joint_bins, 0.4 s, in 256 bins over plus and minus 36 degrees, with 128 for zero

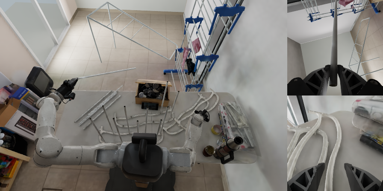R joints -76 -69 104 -72 31 30 -27, 518 -553 75, 62 -56 -55, -67 -74 0, 36. L joints 72 36 -51 -86 -2 -40 26, 470 491 554, 92 -37 -12, -1 29 -96, 12. Camera -193 -2 1379, 56 2 -83, 6 -100 1

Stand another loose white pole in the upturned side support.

128 128 128 128 128 128 128 111 112 137 132 120 151 128 148 0
